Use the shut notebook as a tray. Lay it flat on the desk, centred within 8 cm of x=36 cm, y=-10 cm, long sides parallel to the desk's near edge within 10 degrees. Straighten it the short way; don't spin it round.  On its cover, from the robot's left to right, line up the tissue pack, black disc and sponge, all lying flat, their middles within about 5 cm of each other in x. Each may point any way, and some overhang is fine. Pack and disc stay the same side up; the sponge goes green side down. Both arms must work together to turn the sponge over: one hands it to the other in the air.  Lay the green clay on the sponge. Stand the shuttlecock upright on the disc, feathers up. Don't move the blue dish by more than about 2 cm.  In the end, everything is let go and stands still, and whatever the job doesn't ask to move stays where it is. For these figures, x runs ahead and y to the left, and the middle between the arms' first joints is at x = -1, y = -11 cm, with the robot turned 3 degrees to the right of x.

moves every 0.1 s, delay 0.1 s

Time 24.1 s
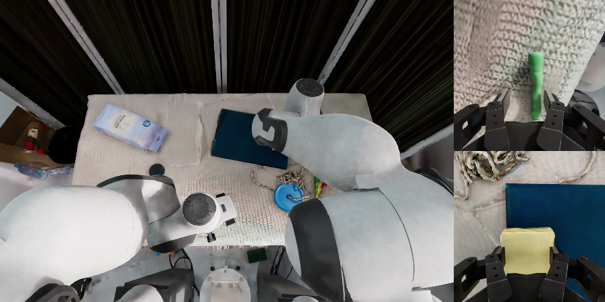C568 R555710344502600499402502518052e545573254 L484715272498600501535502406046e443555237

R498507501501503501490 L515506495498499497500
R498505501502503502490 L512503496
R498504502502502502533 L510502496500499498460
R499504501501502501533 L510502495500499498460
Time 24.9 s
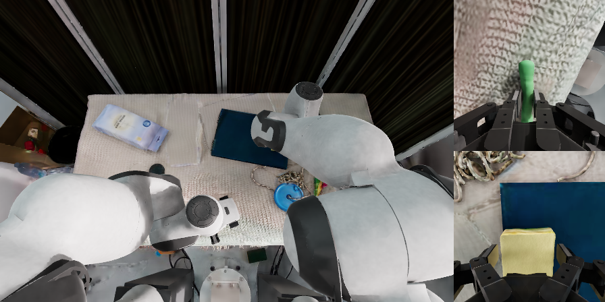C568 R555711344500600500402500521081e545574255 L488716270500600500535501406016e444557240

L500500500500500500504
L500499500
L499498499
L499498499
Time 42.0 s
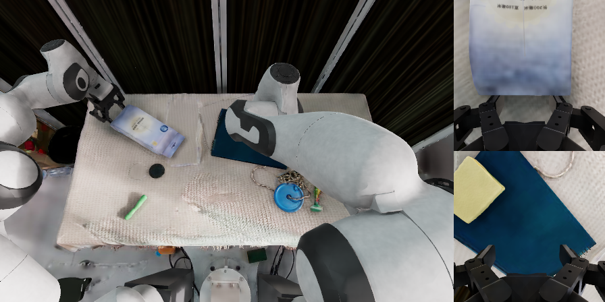C568 R525693350490599507420496440085e546567248 L396712375517598489448499415060e396602273

R472501514502476502500 L538501499502512502500
R473502514502476502500 L537501498502512502500e517487503
R480502512501483502500 L526501499502509502500e514489502
R483503510500485501500 L523501498502508502500
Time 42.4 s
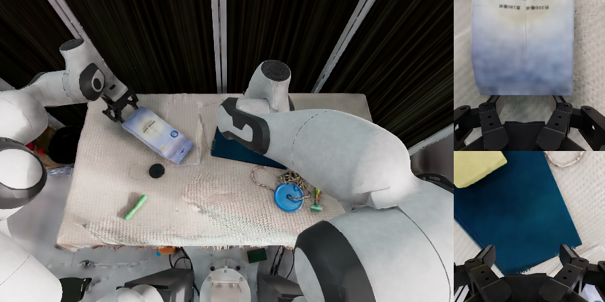C568 R517692352486599508437497423085e546568249 L408712375516598487440499420060e399599274

R485502509500486501500 L518501498502507502500
R485502508500486501500 L516501498502507502500
R486502507499488501500 L514501499502506502500
R487502506499489501500 L512501500502506501500
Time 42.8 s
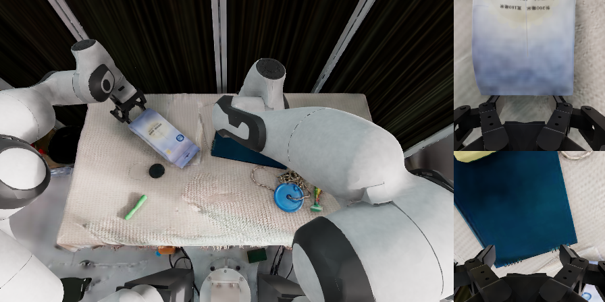C568 R513692354483598508448499414085e546570251 L415712373515598486435499424060e402598274

R488502506499490501500 L510501500502505501500
R489501505498491500500 L509501501503505501500
R489501505498491500500 L508501501503504501500
R489501505498491500500 L508501501502504501500
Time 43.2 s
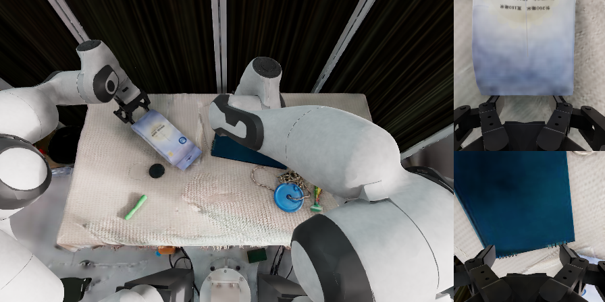C568 R509692355482598508457499410085e546571252 L418712373514598486433499426060e403597274

R490502505498492500500 L508501501502504502500
R494503504498494500500 L506501502502504502500
R497503504498496500500 L504501503502503502500
R499503503497498500500 L502501504502503501500
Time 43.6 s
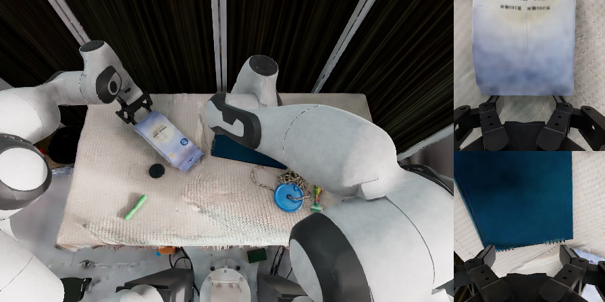C568 R507692355481598508463500407085e545571253 L420712372514598486432499427060e403596274

R500502503 L500501504502502501500
R499502502 L500501504502502501500
R499502502 L500501504502502501500
R498502502 L500501504502502501500
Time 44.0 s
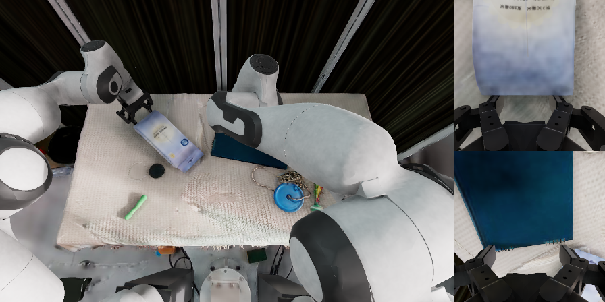C568 R507692356480598507464499407085e546572253 L420712372514598486431499428060e403596274

R499502502 L499501503
L499501501
L498501500
L498501500
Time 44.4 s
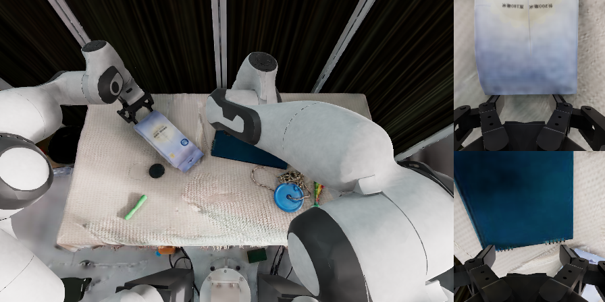C568 R506692356480598505464497407085e546573254 L421712373513598487430500429060e404596274

L498500500
hold
hold
hold
